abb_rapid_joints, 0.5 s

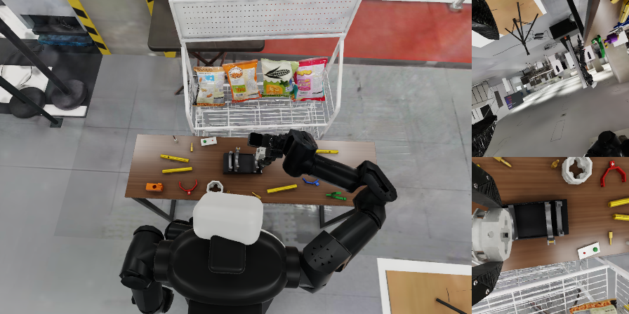R joints -71 -49 72 -125 -24 71 44, 455 -100 187, 22 33 -92, 98 -8 21, 72. L joints 26 4 -12 -104 4 52 -87, 101 -74 64, -15 -99 5, -39 10 92, 99. Camera 4 -26 1327, 35 2 -94, 5 -100 -1
T_ROB_R: MoveAbsJ [-71.1,-49.2,72.2,-124.7,-24.4,71.2,43.8], vmax, fine, tool0;
T_ROB_R: g_MoveTo 72.1;
T_ROB_L: MoveAbsJ [25.7,3.8,-11.6,-103.6,4.0,52.2,-86.6], vmax, fine, tool0;
T_ROB_L: g_MoveTo 99.4;

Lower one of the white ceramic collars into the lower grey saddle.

T_ROB_R: MoveAbsJ [-67.4,-48.4,76.1,-121.7,-20.6,63.6,40.9], vmax, fine, tool0;
T_ROB_R: g_MoveTo 31.4;
